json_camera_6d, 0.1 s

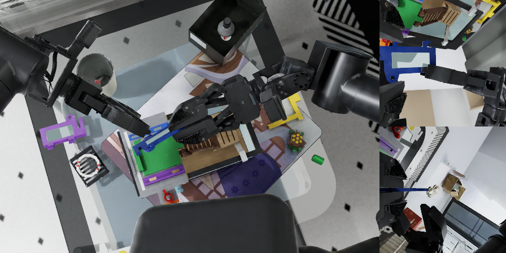R -24 7 921, -89 44 13, -46 -83 -32, 6. L -86 2 924, 82 46 33, 25 22 -94, 62. Camera 1174, 0 -21 -98
{"right": {"position": [-0.024, 0.007, 0.921], "rotation": [0.030, 0.349, -0.937, -0.457, -0.828, -0.324], "gripper": 0.006}, "left": {"position": [-0.086, 0.002, 0.924], "rotation": [0.509, -0.858, -0.067, 0.255, 0.224, -0.941], "gripper": 0.062}}

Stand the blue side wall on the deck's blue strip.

{"right": {"position": [-0.033, 0.002, 0.932], "rotation": [-0.028, 0.269, -0.963, -0.442, -0.867, -0.229], "gripper": 0.000}, "left": {"position": [-0.109, 0.023, 0.922], "rotation": [0.435, -0.894, -0.105, 0.314, 0.260, -0.913], "gripper": 0.062}}
